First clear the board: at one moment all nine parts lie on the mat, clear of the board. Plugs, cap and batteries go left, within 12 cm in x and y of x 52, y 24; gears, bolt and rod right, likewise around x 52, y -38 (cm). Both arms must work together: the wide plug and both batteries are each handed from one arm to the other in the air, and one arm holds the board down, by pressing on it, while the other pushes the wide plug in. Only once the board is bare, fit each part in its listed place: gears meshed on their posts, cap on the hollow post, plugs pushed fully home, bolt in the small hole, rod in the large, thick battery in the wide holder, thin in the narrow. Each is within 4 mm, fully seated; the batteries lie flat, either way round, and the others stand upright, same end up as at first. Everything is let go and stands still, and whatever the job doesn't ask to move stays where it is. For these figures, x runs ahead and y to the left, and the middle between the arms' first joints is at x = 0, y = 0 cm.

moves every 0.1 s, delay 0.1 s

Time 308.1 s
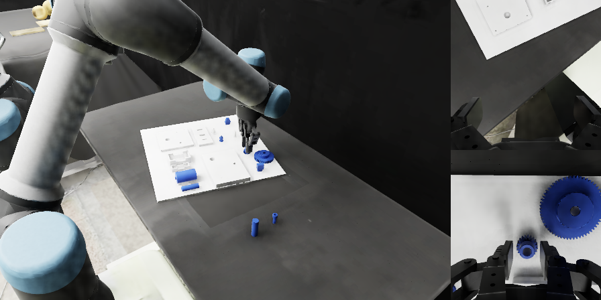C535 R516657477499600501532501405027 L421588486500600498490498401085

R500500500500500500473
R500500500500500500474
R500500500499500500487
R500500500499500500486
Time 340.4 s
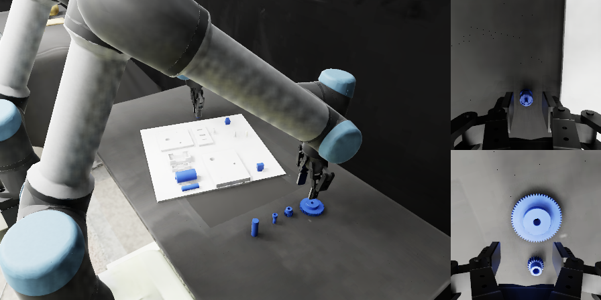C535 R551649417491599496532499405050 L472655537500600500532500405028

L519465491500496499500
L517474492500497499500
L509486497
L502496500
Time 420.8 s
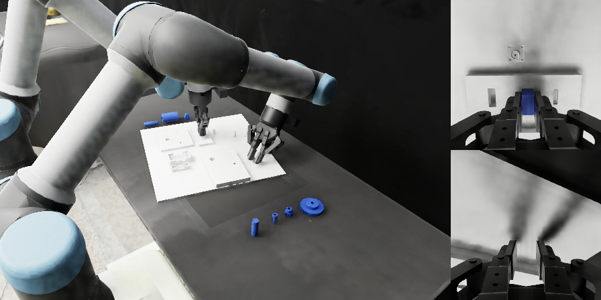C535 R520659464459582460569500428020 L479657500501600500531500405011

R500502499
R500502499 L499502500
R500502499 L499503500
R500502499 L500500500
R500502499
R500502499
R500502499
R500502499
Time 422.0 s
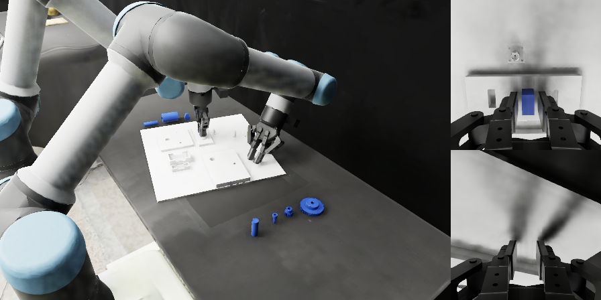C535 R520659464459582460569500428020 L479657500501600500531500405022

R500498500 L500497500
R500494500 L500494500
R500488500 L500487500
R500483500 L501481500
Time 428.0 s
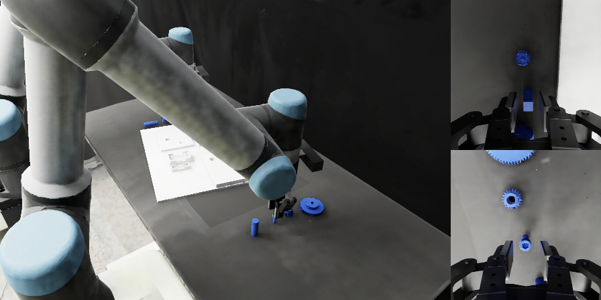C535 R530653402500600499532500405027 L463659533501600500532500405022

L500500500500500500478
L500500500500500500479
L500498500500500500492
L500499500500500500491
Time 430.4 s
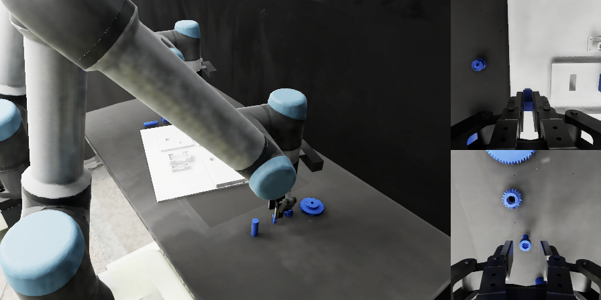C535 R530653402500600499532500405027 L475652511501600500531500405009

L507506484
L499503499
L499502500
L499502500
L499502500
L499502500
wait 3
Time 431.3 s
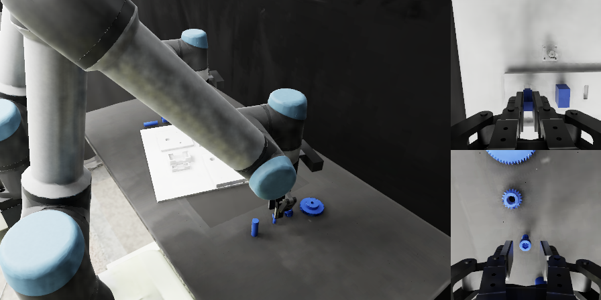C535 R530653402500600499532500405027 L476653509501600500530500405009

hold
L500501500
L500502500
L499503500
L499502499
L500502500
L500501500
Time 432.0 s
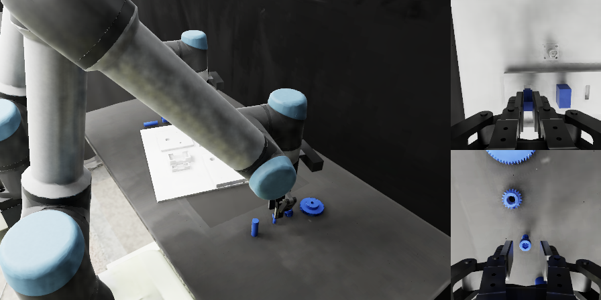C535 R530653402500600499532500405027 L476654509501600500530500405009

L500502500
hold
L501501500
hold
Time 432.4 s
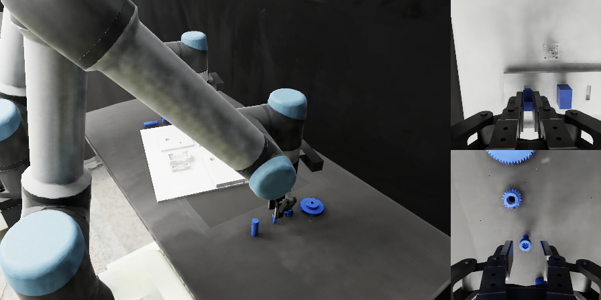C535 R530653402500600499532500405027 L476655509501600500530500405009

L501501500
L500501500
L500501500
L500501500
L501502500
L500503500
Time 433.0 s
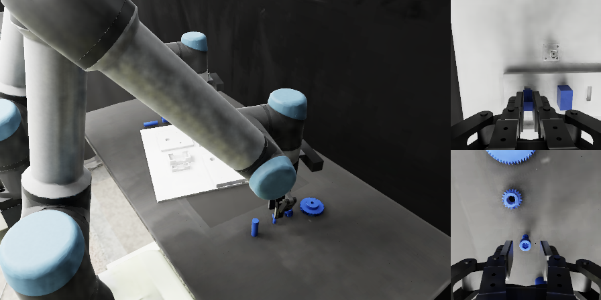C535 R530653402500600499532500405027 L476655509501600500530500405009

hold
L500501500
L501502500
hold
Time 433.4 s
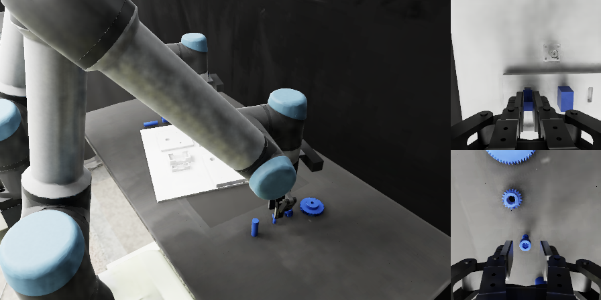C535 R530653402500600499532500405027 L476656509501600500530500405009

L500502500
L500501500
hold
L500501500
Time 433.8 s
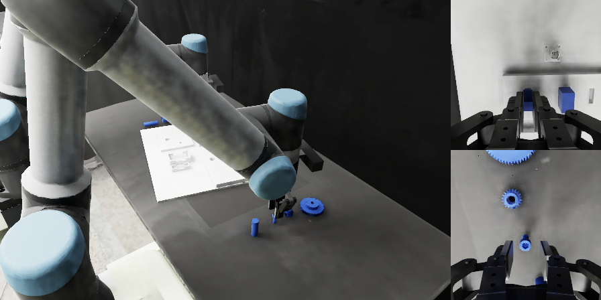C535 R530653402500600499532500405027 L476657509501600500530500405009

L500501500
L500502500
hold
L500500500
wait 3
L500500500500500500514
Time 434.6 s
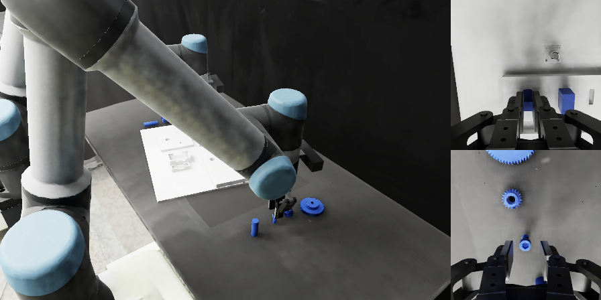C535 R530653402500600499532500405027 L476657509501600500530500405009

L500500500500500500510
L500500500500500500510
hold
L500497500
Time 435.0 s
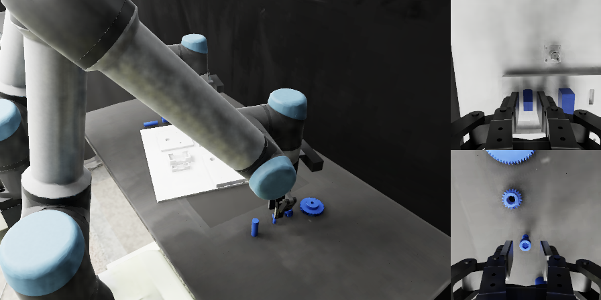C535 R530653402500600499532500405027 L476657509501600500530500405019

L500494500
L500486500
L501480500
L501471510500500499509
L500467521500499499509
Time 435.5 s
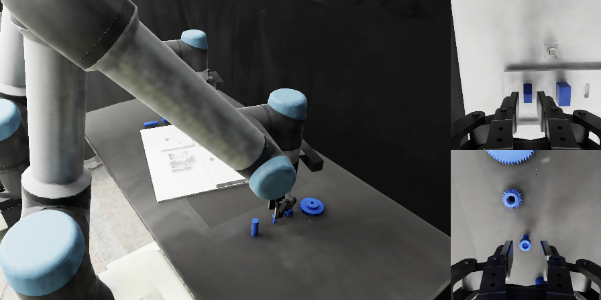C535 R530653402500600499532500405027 L475650511500600500531500405024

L500475518500499499508
L500487508
L501496500
L501497501
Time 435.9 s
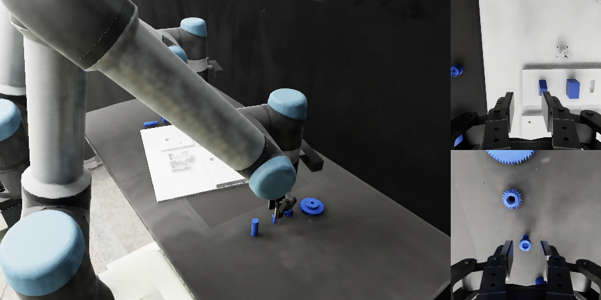C535 R530653402500600499532500405027 L475646514501600500531500405028

L501497500
L501498500
L501498500
hold
hold
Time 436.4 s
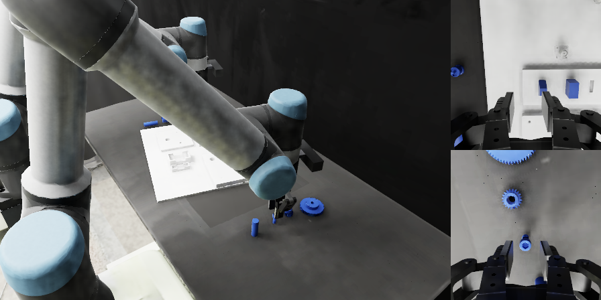C535 R530653402500600499532500405027 L475645514501600500531500405028

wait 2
L500508524
L494524568
L489532586
L490523557
L496509517
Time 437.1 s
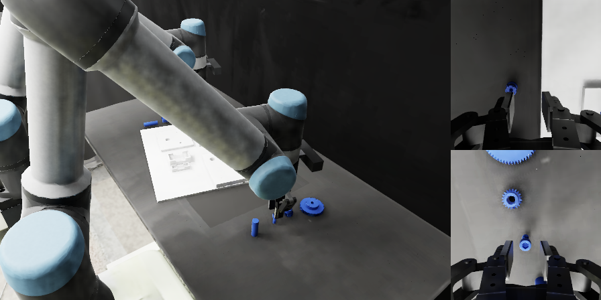C535 R530653402500600499532500405027 L473653537501600500531500405028

L500502500
L500502500
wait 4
L500507500
L500518501
L499523501
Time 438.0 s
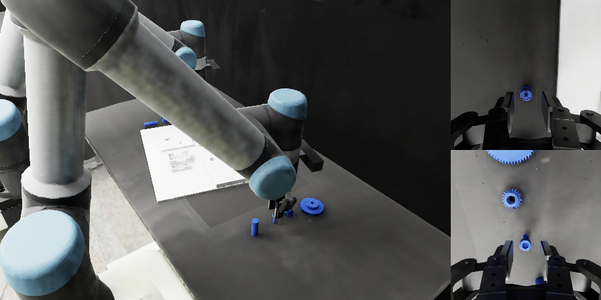C535 R530653402500600499532500405027 L473657537501600500531500405028

L498515501
L498506500
L498501500
hold
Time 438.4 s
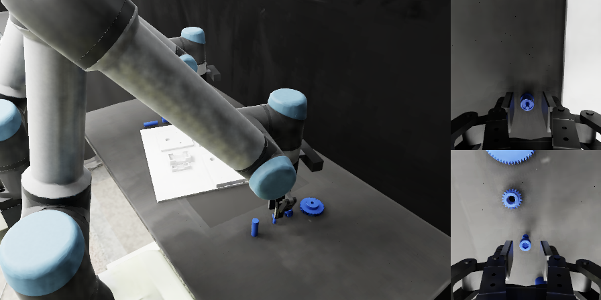C535 R530653402500600499532500405027 L473660537501600500531500405028

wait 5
L500500500500500501472
L500500500500500501472
L500500501500500500475
L500500500500500500489
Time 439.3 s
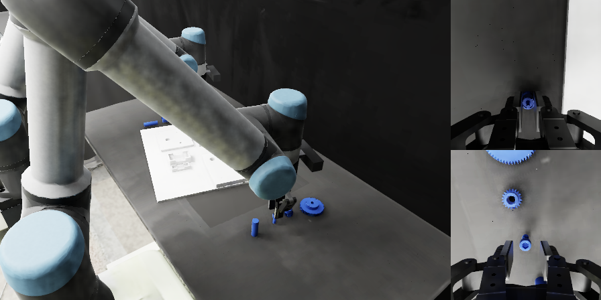C535 R530653402500600499532500405027 L472660537501600500531500405012

L500500500500500500488
L500500500500500500488
hold
hold
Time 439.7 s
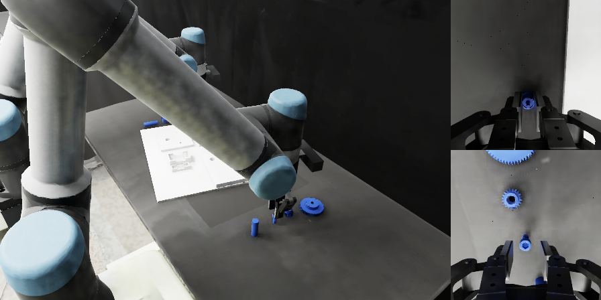C535 R530653402500600499532500405027 L472660537501600500531500405012

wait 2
L500498499
L500495499
L500491500
L501487500
L506477491
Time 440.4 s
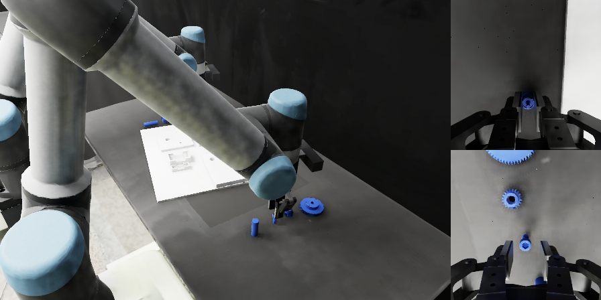C535 R530653402500600499532500405027 L472658537500600500531500405012

L511469483
L510476485
L506488494
L502497500
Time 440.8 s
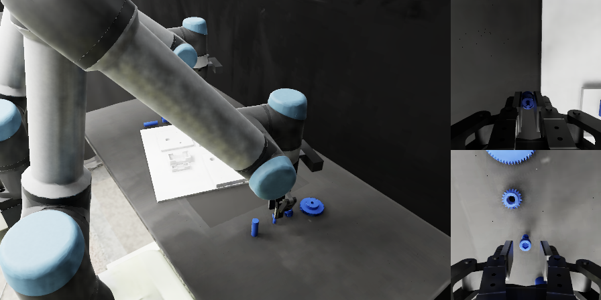C535 R530653402500600499532500405027 L474651533500600500531500405012

L502498500
L502498500
L501498500
hold
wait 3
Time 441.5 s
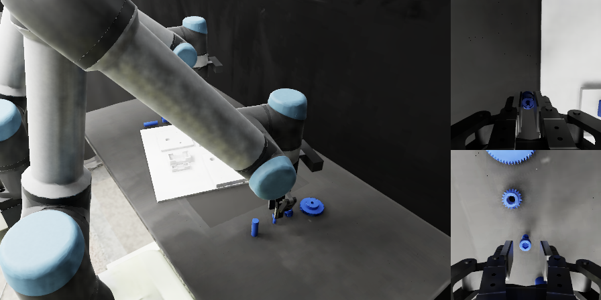C535 R530653402500600499532500405027 L475650533501600500531500405012

L510502484
L530506448
L545509415
L538508419
L518505456
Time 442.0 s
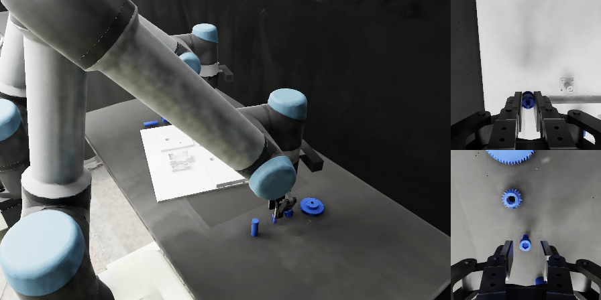C535 R530653402500600499532500405027 L488652508501600500531500405012

L504502488
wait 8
L499502500
L499503500
L499503500
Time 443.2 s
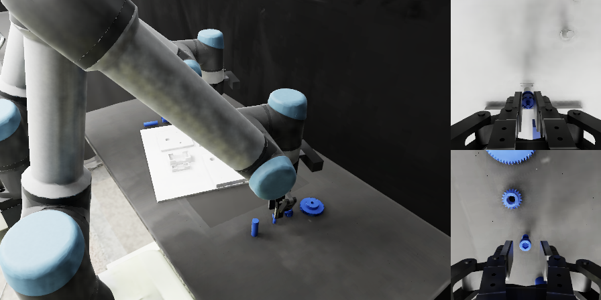C535 R530653402500600499532500405027 L488653506501600500531500405012

L499502500
L499502500
L499503500
L500503500
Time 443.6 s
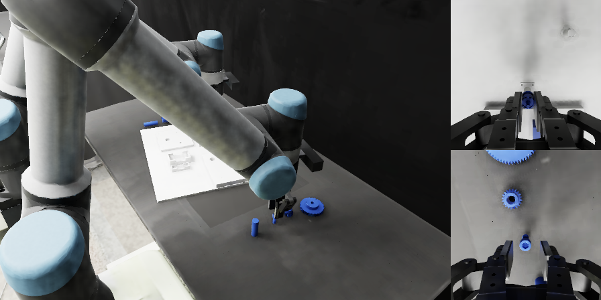C535 R530653402500600499532500405027 L488653506501600500531500405012

L500503500
L500502500
hold
L500502500
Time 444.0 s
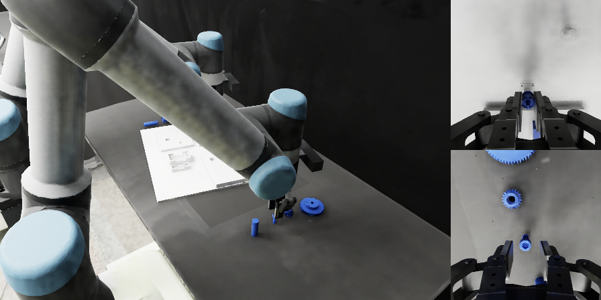C535 R530653402500600499532500405027 L488654506501600500531500405012

L500502500
L500502500
L500502500
L500503500
L499503500
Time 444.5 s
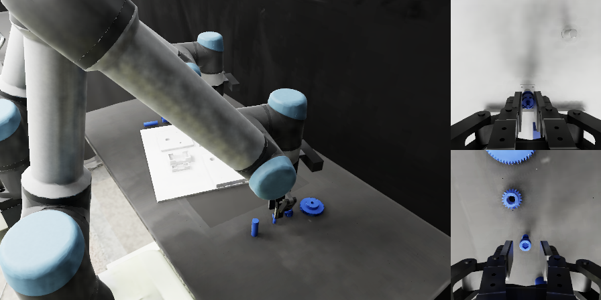C535 R530653402500600499532500405027 L488655506501600500531500405012

L499503500
L499503500
L499503500
L499502500
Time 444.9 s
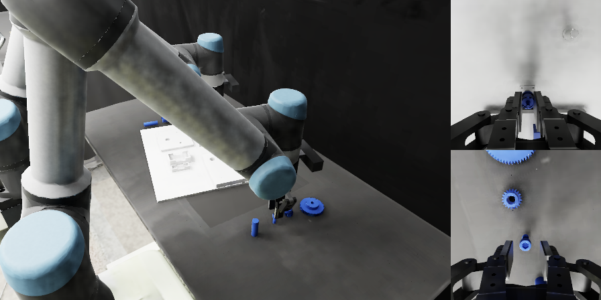C535 R530653402500600499532500405027 L488655506501600500531500405012

L500500500
hold
hold
hold
hold
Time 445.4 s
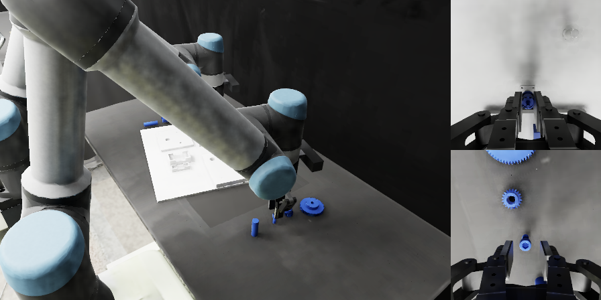C535 R530653402500600499532500405027 L488655506501600500531500405012

L500500500500500500514
L500500500500500500512
L500500500500500500512
hold
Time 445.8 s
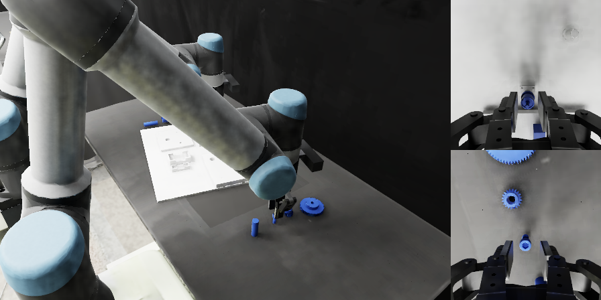C535 R530653402500600499532500405027 L488655506501600500531500405024

L500496500
L500493500
L501485500
L501479500
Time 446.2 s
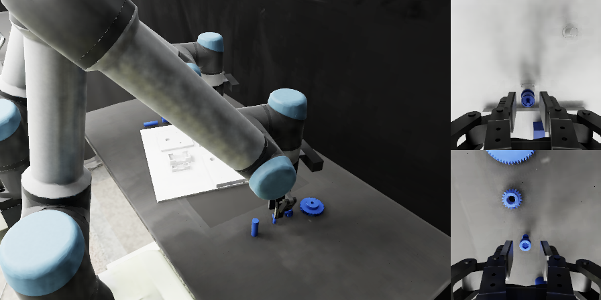C535 R530653402500600499532500405027 L488654506500600500531500405024

L493466503
L485457505
L474450508
L468451509
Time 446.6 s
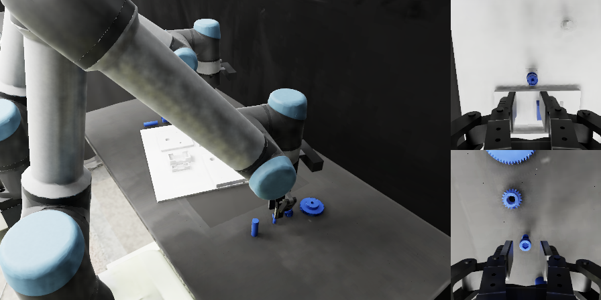C535 R530653402500600499532500405027 L483641508500600500531500405024

L460451511
L457452512
L471468508
L488486503
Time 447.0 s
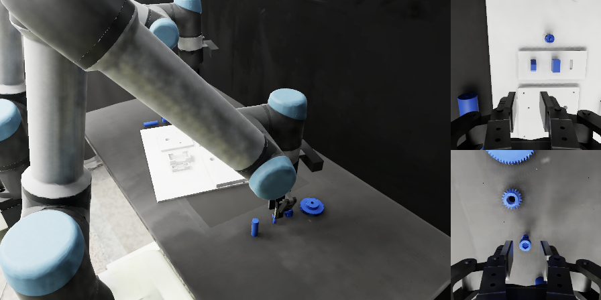C535 R530653402500600499532500405027 L469625512501600500531500405024

hold
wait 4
L493507504
L474527514
L446551524
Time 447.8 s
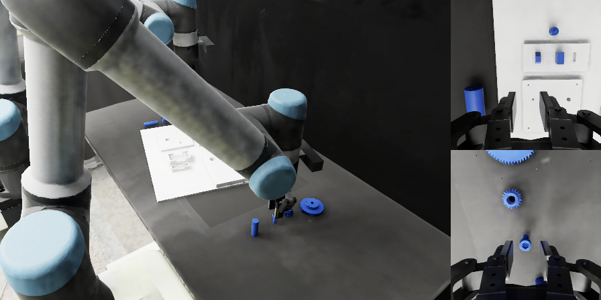C535 R530653402500600499532500405027 L463631515501600500531500405024

L423568527
L413569522
L419558514
L443537507
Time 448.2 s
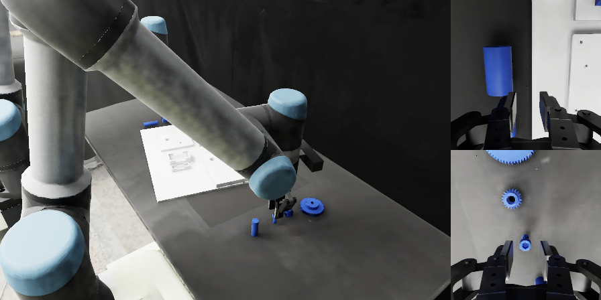C535 R530653402500600499532500405027 L434653522501600500531500405024

L473518502
L493505500
hold
hold
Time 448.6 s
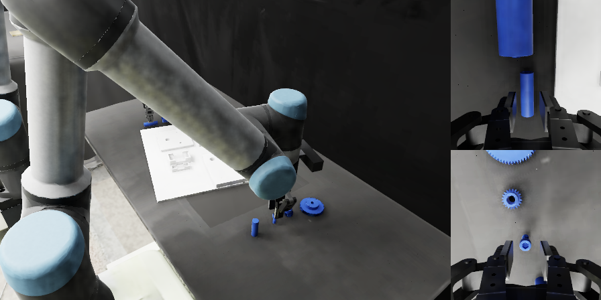C535 R530653402500600499532500405027 L430656522501600500531500405024

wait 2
L500505500
L500513501500499501500
L500516501
L500511501
L500504500
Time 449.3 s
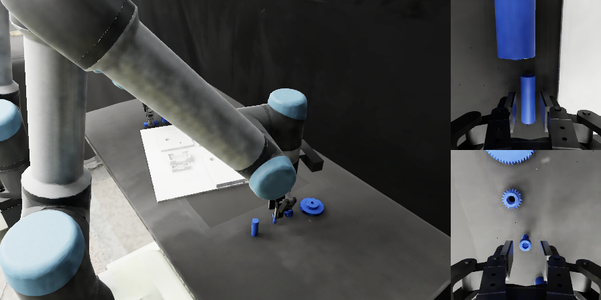C535 R530653402500600499532500405027 L430660522500600500532500405024

hold
hold
hold
L500500500500500500476
L500500500500500500476
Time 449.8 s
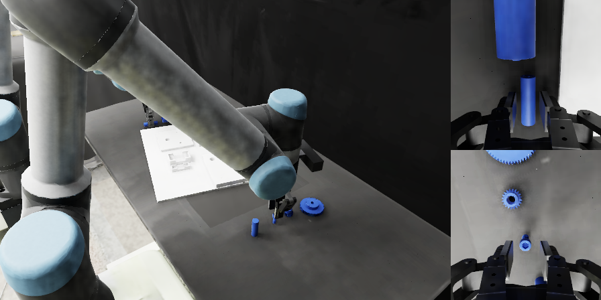C535 R530653402500600499532500405027 L430660522500600500532500405022

L500500500500500500478
L500500500500500500487
L500500500500500500487
L500500500500500500487
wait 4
L500498500
L500495500
L500491500
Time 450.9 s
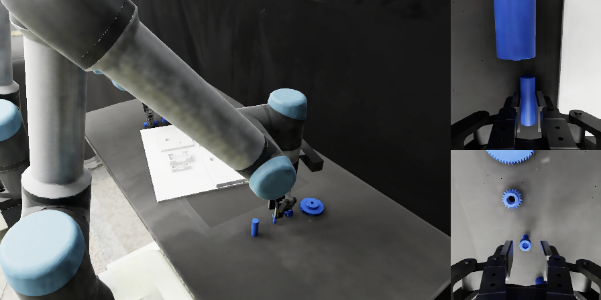C535 R530653402500600499532500405027 L430660522500600500532500405014

L501487500
L504479494
L508471489
L512466480
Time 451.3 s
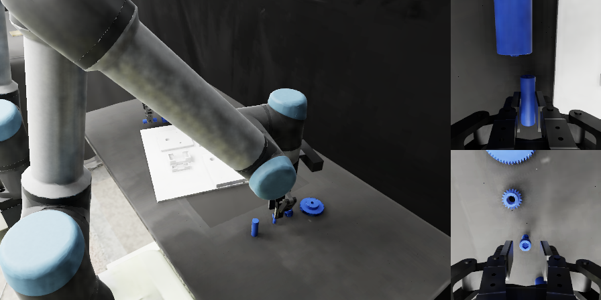C535 R530653402500600499532500405027 L431654520500600500532500405014

L515466477
L510478483
L505490493
L501498500
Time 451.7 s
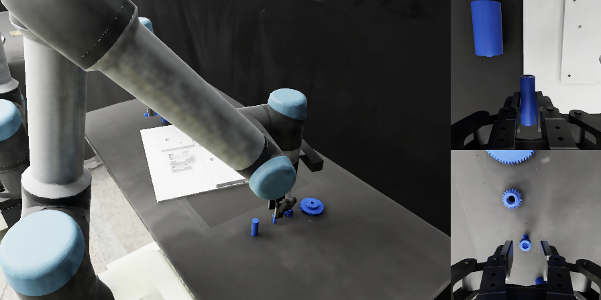C535 R530653402500600499532500405027 L434646514500600500532500405014

L501498500
L501498500
L501498500
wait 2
L507500494
L523503476
L543507449
L557510423500501500490
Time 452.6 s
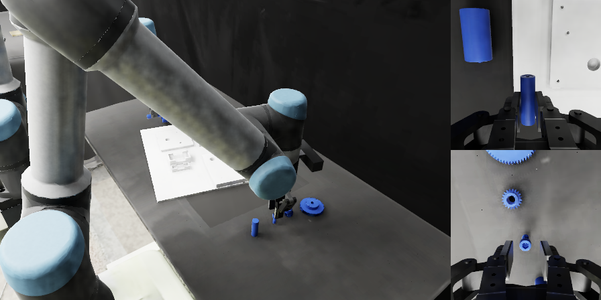C535 R530653402500600499532500405027 L441646506500600500532500405014

L559512404
L552513395
L539513398
L525512413
